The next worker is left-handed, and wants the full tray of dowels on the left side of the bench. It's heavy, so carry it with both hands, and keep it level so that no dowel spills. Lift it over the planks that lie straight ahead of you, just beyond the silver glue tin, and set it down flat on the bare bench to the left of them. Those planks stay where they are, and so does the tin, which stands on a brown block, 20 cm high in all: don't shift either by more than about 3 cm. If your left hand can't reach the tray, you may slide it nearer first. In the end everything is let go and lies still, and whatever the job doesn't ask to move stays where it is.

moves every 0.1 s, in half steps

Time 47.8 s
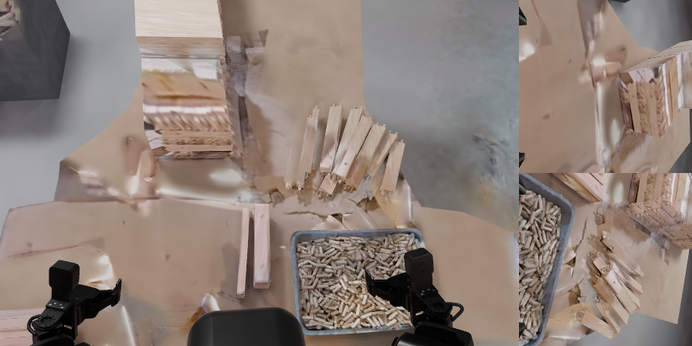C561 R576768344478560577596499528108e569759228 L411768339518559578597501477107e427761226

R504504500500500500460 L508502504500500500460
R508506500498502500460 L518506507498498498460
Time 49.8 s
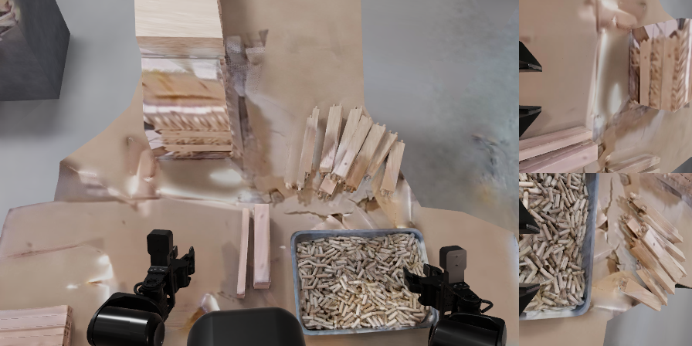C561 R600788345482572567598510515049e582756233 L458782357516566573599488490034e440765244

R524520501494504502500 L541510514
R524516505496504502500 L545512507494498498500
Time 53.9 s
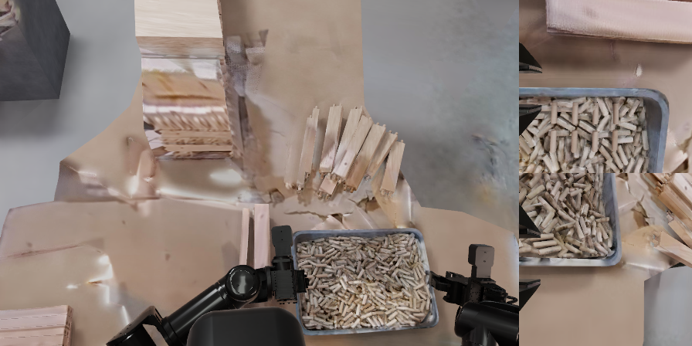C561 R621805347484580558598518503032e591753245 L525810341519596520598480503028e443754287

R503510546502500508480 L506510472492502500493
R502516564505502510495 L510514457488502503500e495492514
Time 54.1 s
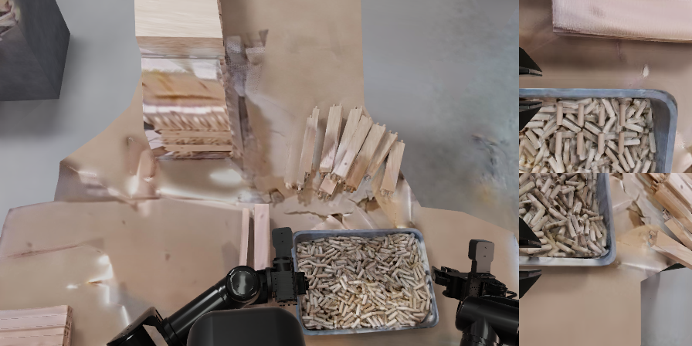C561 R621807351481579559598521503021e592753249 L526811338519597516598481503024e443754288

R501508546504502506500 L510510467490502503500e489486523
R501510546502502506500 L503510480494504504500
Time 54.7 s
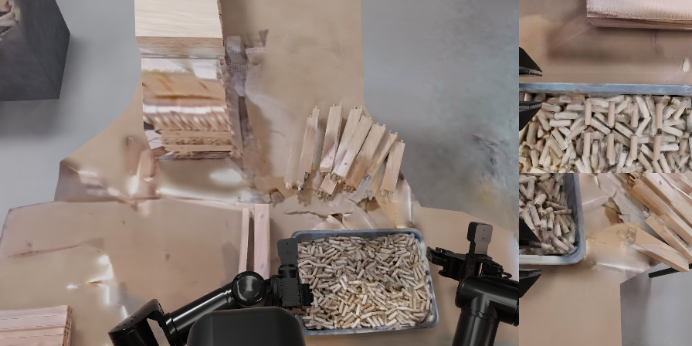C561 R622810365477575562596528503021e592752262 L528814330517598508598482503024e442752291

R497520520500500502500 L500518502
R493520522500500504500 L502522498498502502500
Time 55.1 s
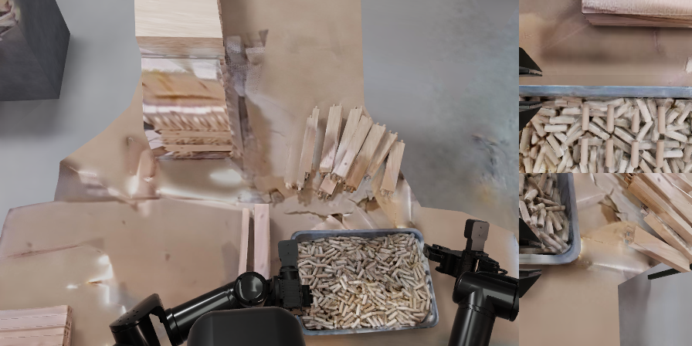C561 R621813368475574562596529503021e592752265 L528818331516598507599484503024e442750293

R496514502 L504506500e495486520
R496516502 L498510504
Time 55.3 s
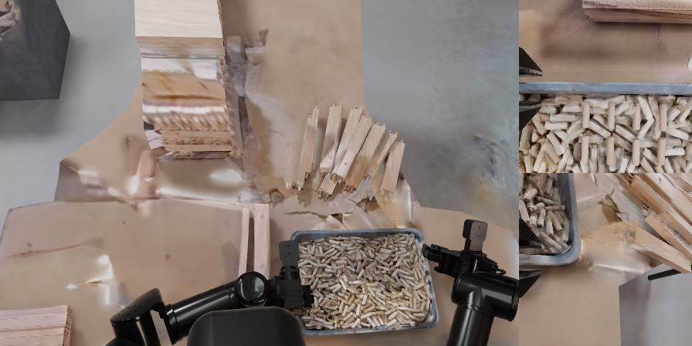C561 R621814368475574562595530503021e592752266 L529818330517598507599483503024e442749295

R496514502 L500508500
R498510502 L502504500
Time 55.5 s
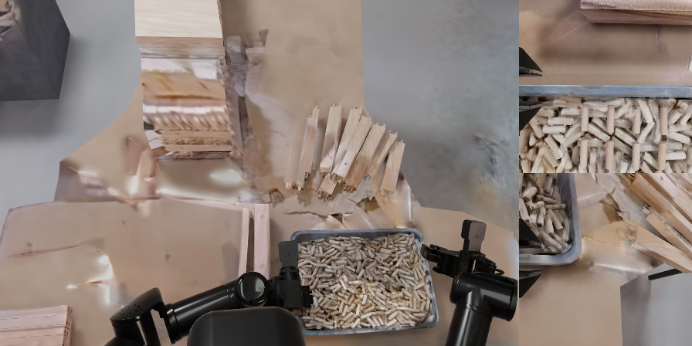C561 R620815369475574562595530503020e591752266 L528819330516598507599484503024e442748295

R498510500 L504504500e497490512
R498510500 L504506500e497488516
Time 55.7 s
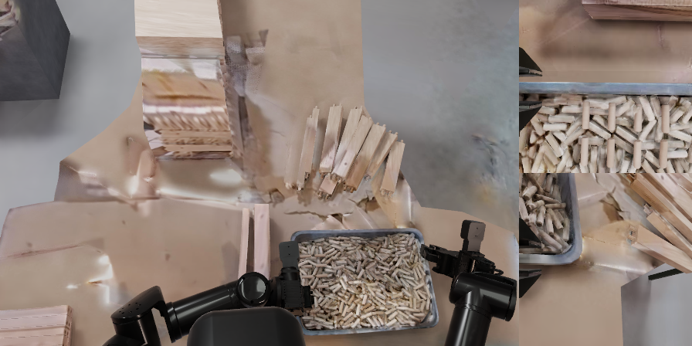C561 R620816369475574562595530503020e591752266 L529820330517598507598483503024e442748296

R496512502 L500508502
R498510502 L498508502
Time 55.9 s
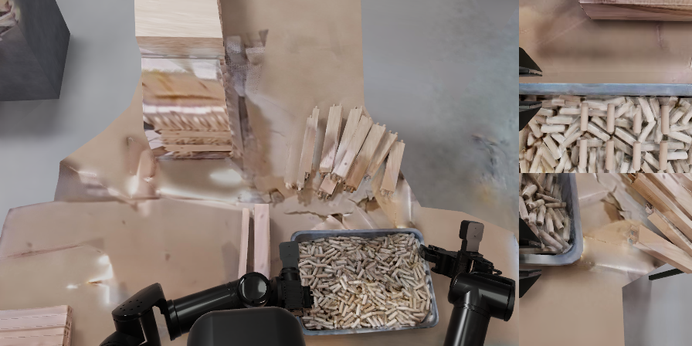C561 R620817369475574562595530503020e591752266 L529820331516598507599483503024e442747297

R500506500 L500504500
hold
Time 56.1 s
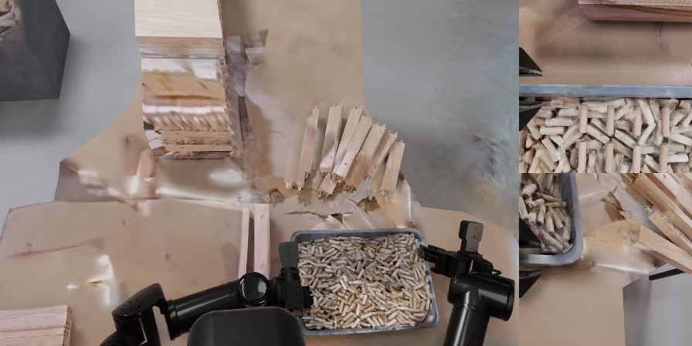C561 R620817369475574562595530503020e591752267 L529821331516598507599484503024e442747297

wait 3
R500502500500500500494 L504498500500500500493
R498504500500500500494 L504498500500500500493
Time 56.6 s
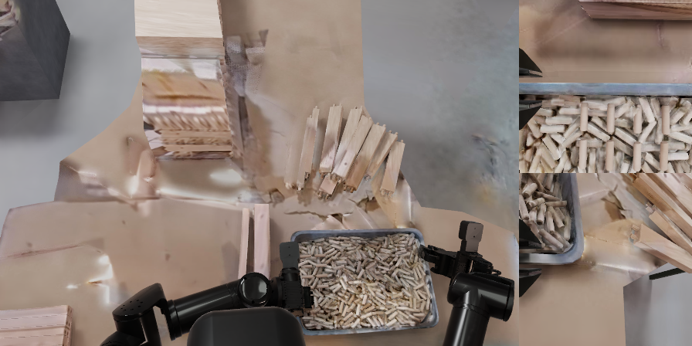C561 R620818369475574562596530503017e591752267 L529821330516598507599483503021e442747297

R498506500500500500495 L502500500500500500493
R498508500
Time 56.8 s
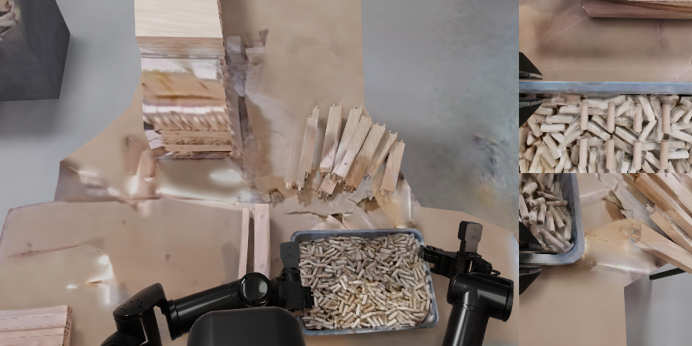C561 R620818369475574562596530503015e590753267 L529821330516598507599483503017e442747297

R498504500500500500485 L500500500500500500482
R498502500500500500485 L500500500500500500483e497492510
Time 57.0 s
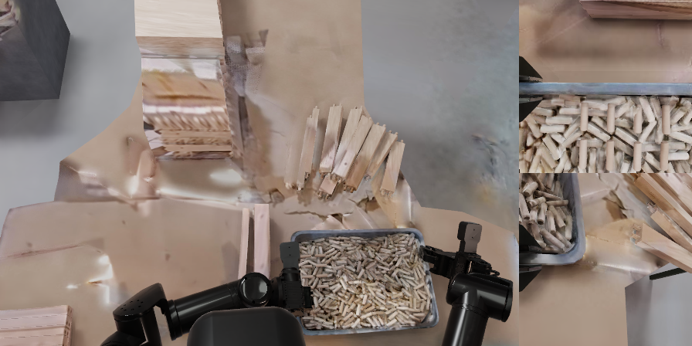C561 R619819369475574562595530503011e590753267 L529821330516598507599484503011e442747297

R500500500500500500490 L502500500500500500489e497492510
R500500500500500500490 L502500500502502500489
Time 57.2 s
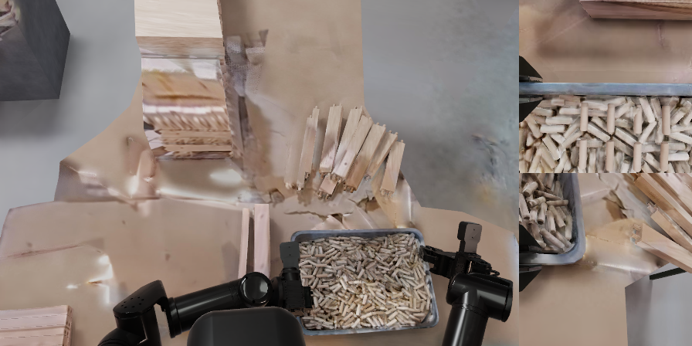C561 R619819369475574562595530503011e590753267 L529821330516598507599484503011e442746298

R500500500500500500490 L502500500502500498489
hold
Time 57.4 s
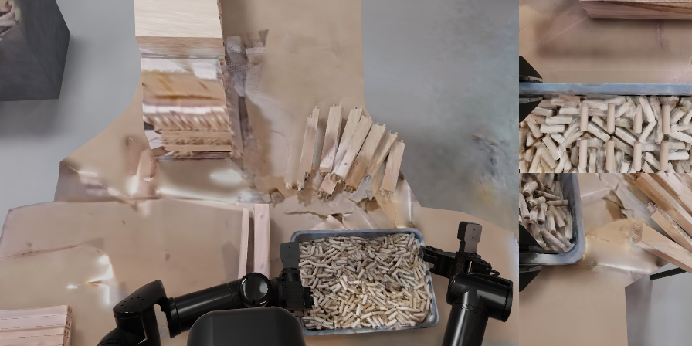C561 R619819369475574562595530503011e590753267 L529821330516598508599483502011e442746298

hold
hold
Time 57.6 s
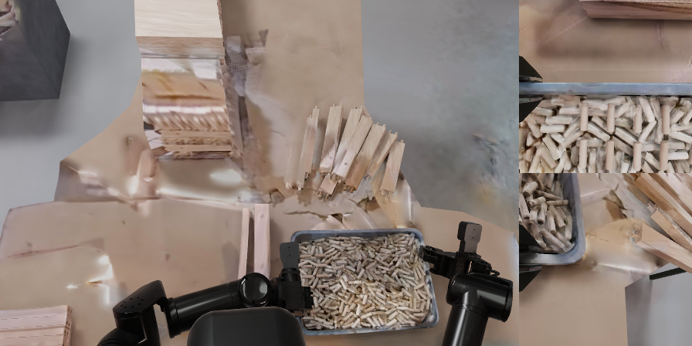C561 R619819369475574562595530503011e590753267 L529821330516598508599483503011e442746298

hold
R500496502 L502496502
R500492502 L500492504
R498480506 L500480506
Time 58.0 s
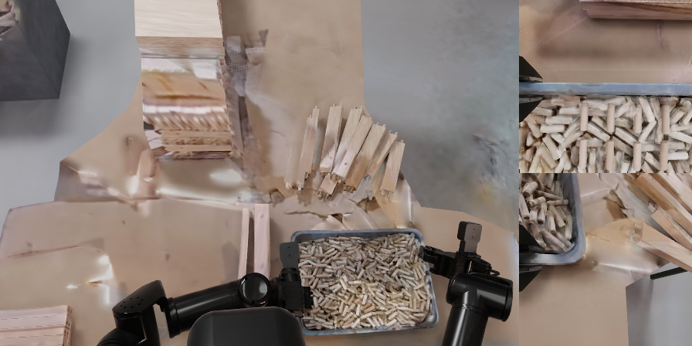C561 R619819369475575562595530502011e590753267 L529820330516598507599483503011e441746298

R499470512 L501468510
R501456520 L503458518
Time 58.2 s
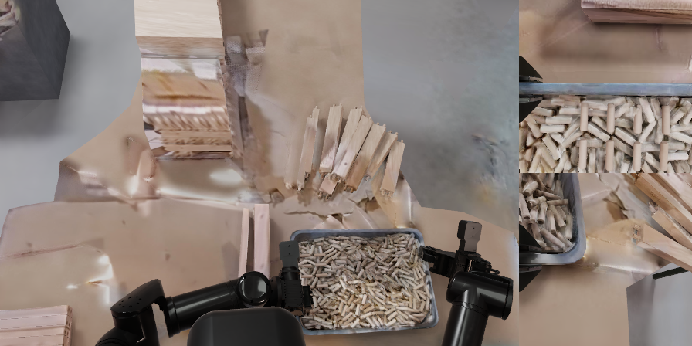C561 R619818368475575561595530502011e590753267 L528819330516598507599484502011e441746299

R501446524 L505452522e494474526
R501450522 L505456520e494474526
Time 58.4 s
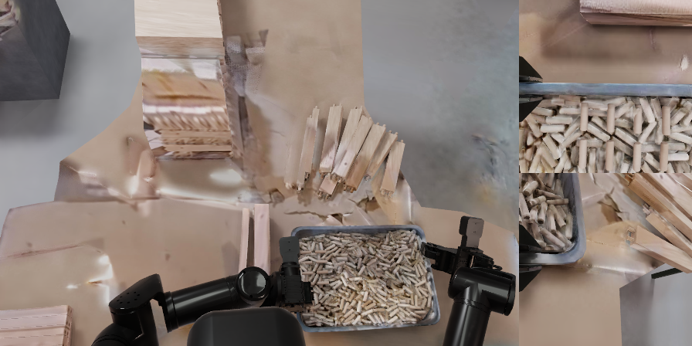C561 R619813370476576561596529501011e591752268 L529814332516598507599483503011e440743301

R499458520 L503464518
R499472514 L503480512
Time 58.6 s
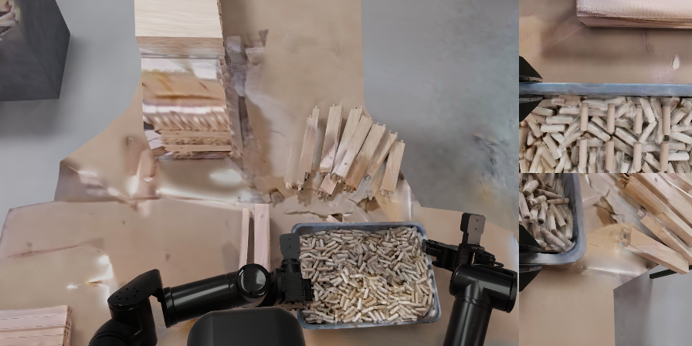C561 R619811371476576561596529501011e591752268 L529812333516598507599484502011e440742302

R499480512 L502488508
R499484510 L502490506
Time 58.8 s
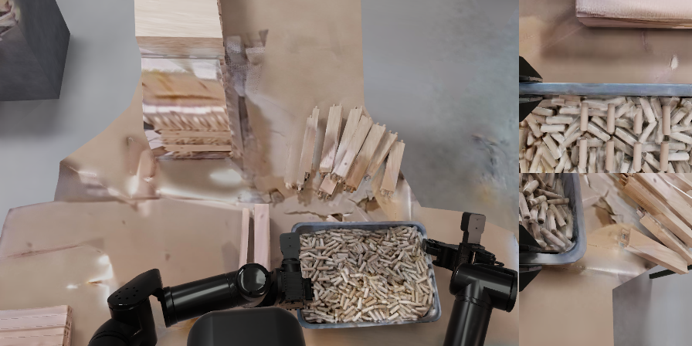C561 R619811371476575561596529502011e591752268 L529812333516598507599484502011e440742302

R499484510 L502492506
R500486508 L504492506
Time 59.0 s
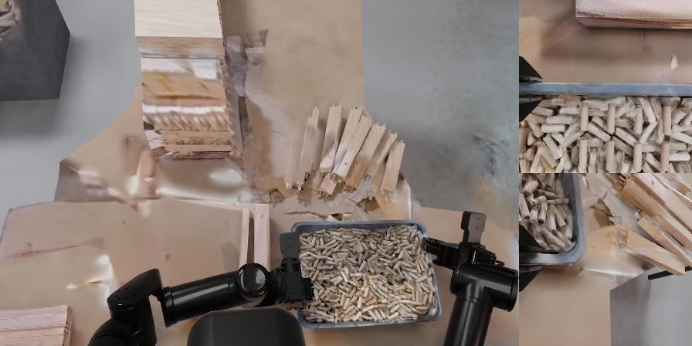C561 R619810372475575561596530502011e592751268 L529812333516598508599483502011e440742302

R500492504 L502492504
R500496502 L502492504
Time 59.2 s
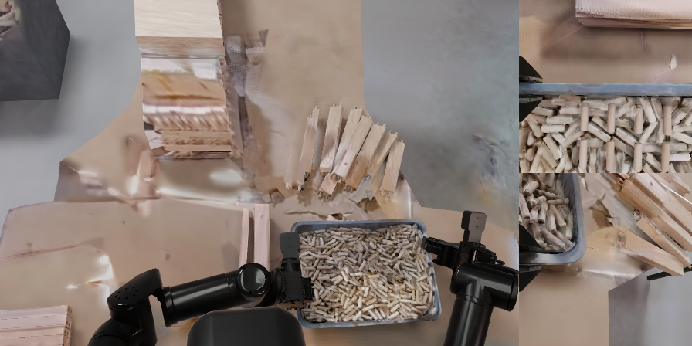C561 R619809372475575562595530502011e592751268 L529812333516598508599483503011e439742302

R500496502 L502492504
L502494504
L502494504
L502494504
L502494504
L502494504
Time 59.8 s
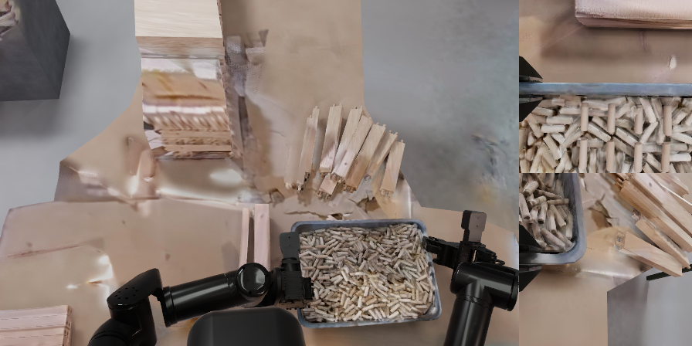C561 R619809372475574562596529503011e592751268 L529811333517598508599483503011e439742303

L502494504
L502494502
L502496502
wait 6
R500496500 L500492502
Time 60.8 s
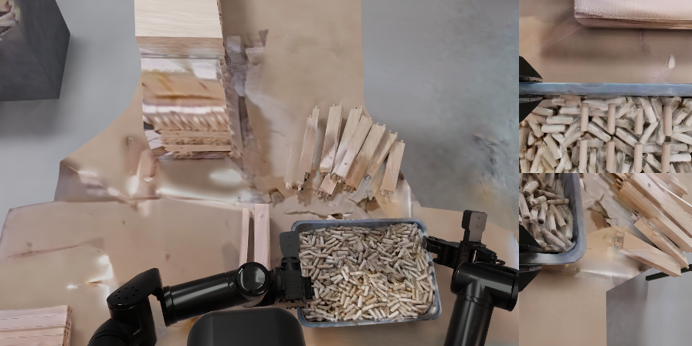C561 R619809372475574562595530503011e592751268 L529811334517598508599483503011e439742303

R500490502498502498490 L500486504498502500490
R496474506 L497472512
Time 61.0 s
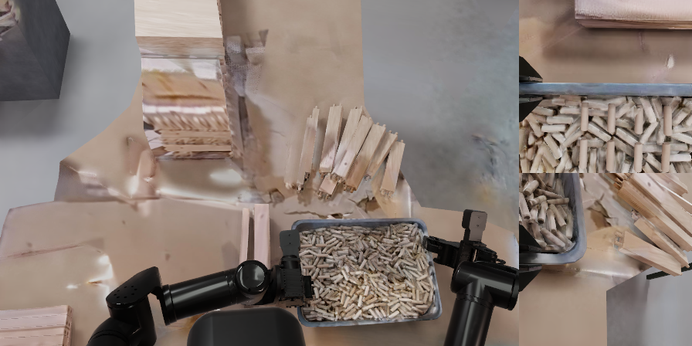C561 R619808372476575562596529502011e592751269 L529809334517598507599483502011e439741303

R495460512498502498490 L495462518498502498490
R493448516 L493452522e486464531
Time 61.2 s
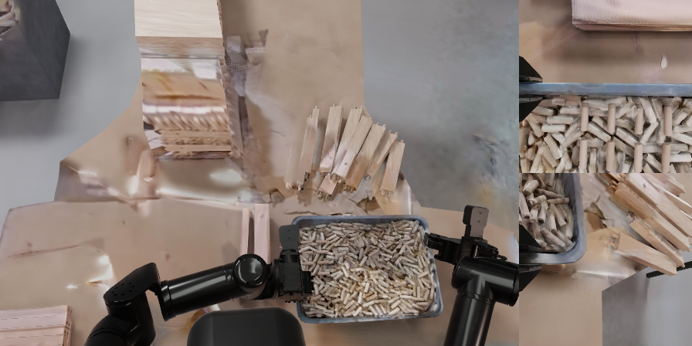C561 R619803373477576561596528501011e592751270 L528805336517598505598482502011e438739305

R491446519498502500490 L491446523498502498490e484458535
R493454516 L491454523
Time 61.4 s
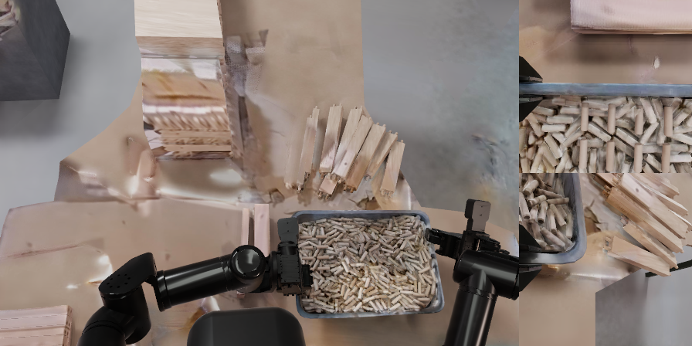C561 R618798375478576561596528500011e593750271 L527800338518598504598482501011e437735308

R493464512498500498490 L493466518500502500490
R494482504 L496484508
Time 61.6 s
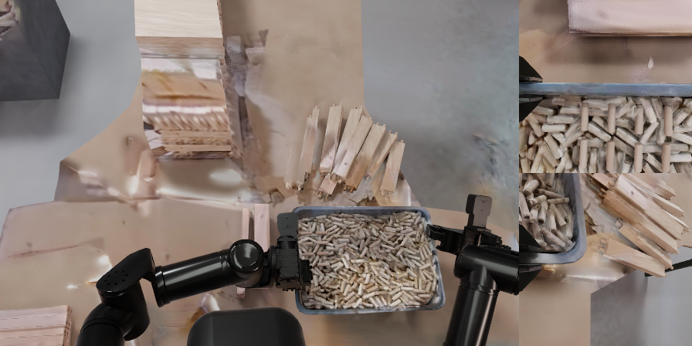C561 R618795375478577561596528499011e593749272 L527797339518598504598482501011e436733309

R496494504 L498494504e496486508
R496502500 Le498490506
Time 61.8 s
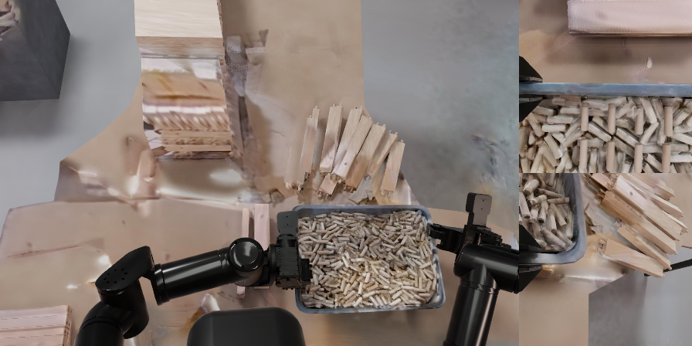C561 R618795376478577560596527500011e594749273 L527797339518598504598482501011e436732310

R496502500
hold
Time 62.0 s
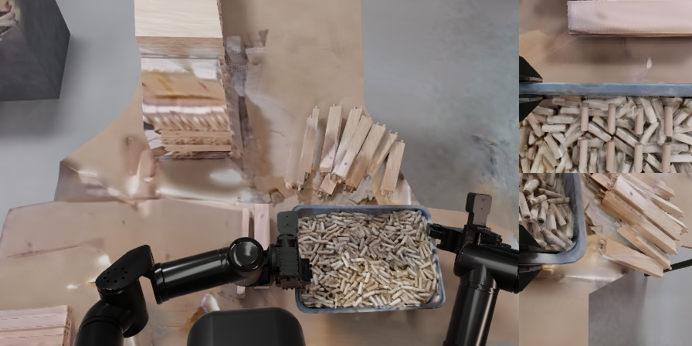C561 R618795376478577560596527500011e593749273 L527797339518598504598482501011e436732310

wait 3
R492500500 L492502500
R486500501 L486502503
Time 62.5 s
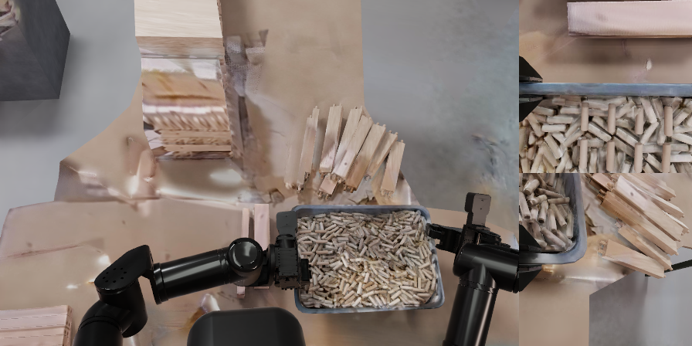C561 R617795376478577560596527499011e593749273 L526797339518598504598482501011e435732310

R470500504500502500490 L470500506
R458500504 L456500509498502500490e461478510
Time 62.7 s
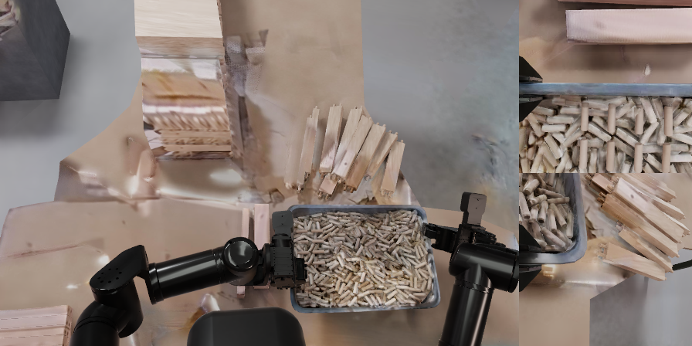C561 R614795376479577560596527499011e591750273 L523797340518598504598482501011e432731311

R442498505 L441498512e446474509
R432498506500502502490 L431498514
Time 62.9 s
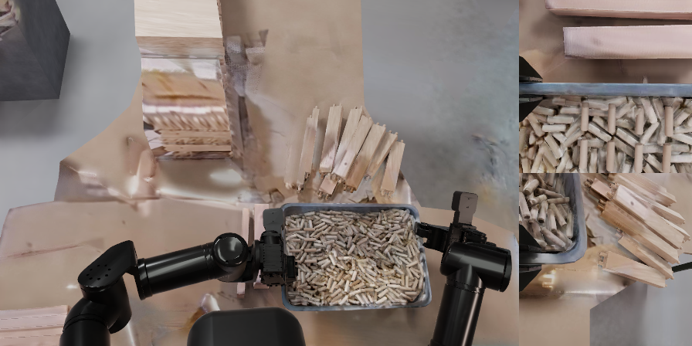C561 R608795377479577560596528498011e588752273 L517797341518598503598482500011e427729311

R450500503 L448500509
R450500503 L450500509500502500490
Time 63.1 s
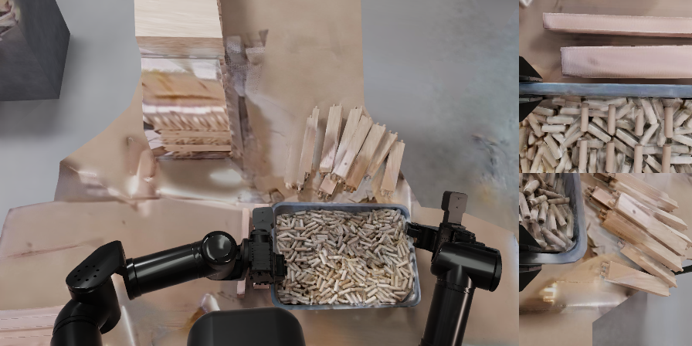C561 R603795377479577560596528497011e584754273 L511797342518598503598482499011e422728311

R442496505500502498490 L441496512
R434498508 L435498514
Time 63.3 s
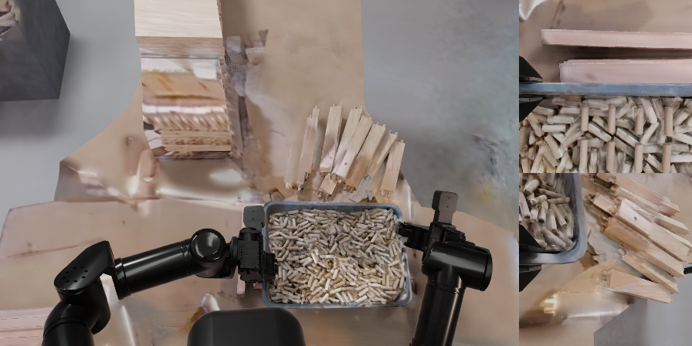C561 R597795377480578560596528497011e580756274 L505797343518598503598482498011e418727310

R436496508502502500490 L437496514500502500490
R432496508 L433496514e449476493
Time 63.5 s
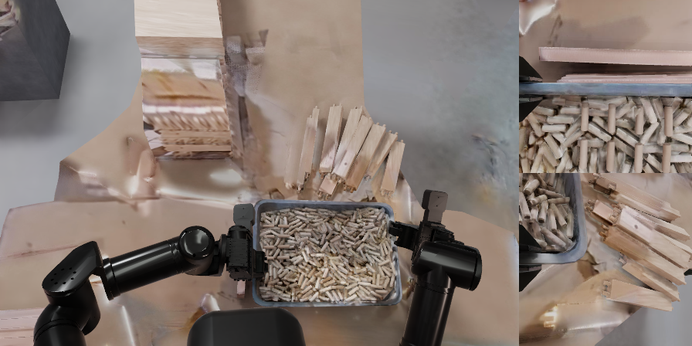C561 R591795378480577560596527496011e576757274 L498797344518598503598482498011e413725309

R434496508500502500490 L435496514
R436496506 L437498512500502500490
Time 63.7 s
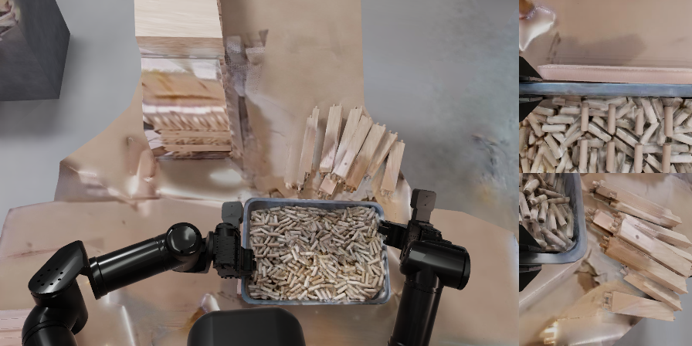C561 R585795378481578560596527495011e571758275 L492797346518598503598482497011e408723308

R432496508500502500490 L433498514
R434498508 L435498512
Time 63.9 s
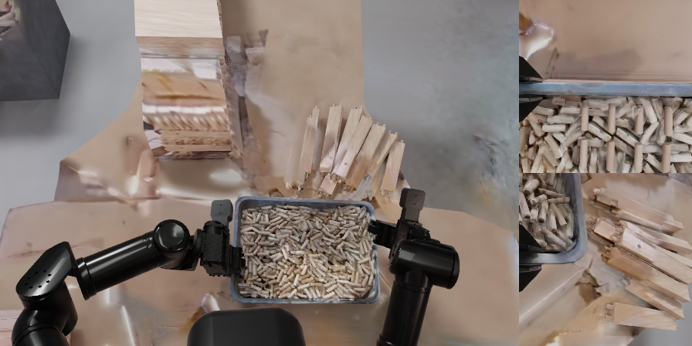C561 R580795379481578560596527494011e567759275 L487797347518598503598482496011e405721307

R434498508502502502490e460508498 L435498514500502500490
R430496506e458506498 L431496514
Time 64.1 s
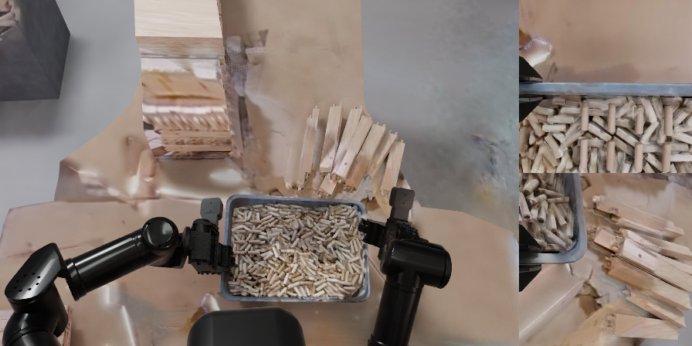C561 R572795380482577561596528493011e562760275 L479796348519598503598482495011e400719305

R434496506502502500490 L435496512
R434498506 L435498512498502500490e473496482
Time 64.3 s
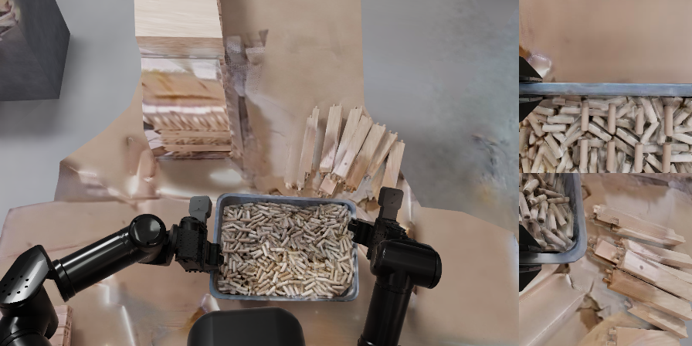C561 R565794380483577561596527493011e558761275 L472796349518598503598482494011e397718303

R430498506 L431498514e473496482
R436498506500500502490 L436500510
